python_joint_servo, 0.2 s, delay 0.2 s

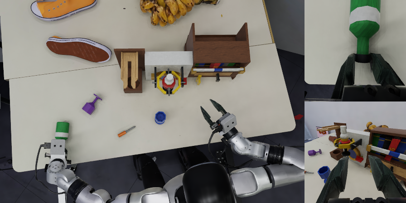R joints -2 -93 23 -59 67 -14 -38, 263 -105 205, 91 41 -9, 41 -91 0, 38. L joints -11 72 3 49 -18 16 -50, 236 478 23, 54 11 -83, -21 -94 -26, 27. Camera 140 118 1106, 19 -4 -98, -21 -98 0
right.servo_j([-0.041, -1.616, 0.404, -1.028, 1.166, -0.249, -0.655])
right.gripper.move(0.038)
left.servo_j([-0.197, 1.252, 0.060, 0.854, -0.318, 0.273, -0.865])
left.gripper.move(0.027)

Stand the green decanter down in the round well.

right.gripper.move(0.039)
left.servo_j([-0.191, 1.250, 0.060, 0.844, -0.320, 0.274, -0.864])
left.gripper.move(0.008)
